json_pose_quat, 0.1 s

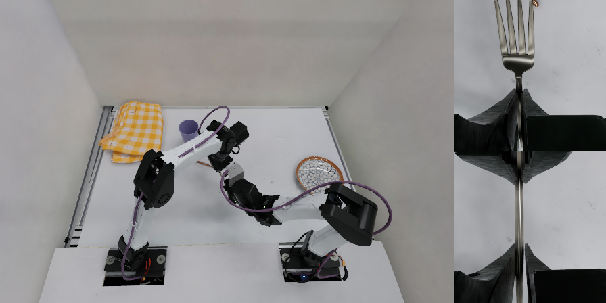R 247 -18 84, 79 45 -42, 51 -86 2, 8. L 313 20 108, 31 20 -93, 50 -86 -1, 7. Camera -192 15 950, 57 -3 -82, -2 -100 2
{"right": {"position": [0.247, -0.018, 0.084], "rotation": [0.134, -0.813, -0.225, -0.520], "gripper": 0.008}, "left": {"position": [0.313, 0.020, 0.108], "rotation": [0.056, -0.949, -0.255, -0.178], "gripper": 0.007}}

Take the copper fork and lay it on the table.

{"right": {"position": [0.247, -0.018, 0.085], "rotation": [0.135, -0.813, -0.222, -0.522], "gripper": 0.000}, "left": {"position": [0.314, 0.019, 0.108], "rotation": [0.055, -0.949, -0.256, -0.178], "gripper": 0.036}}
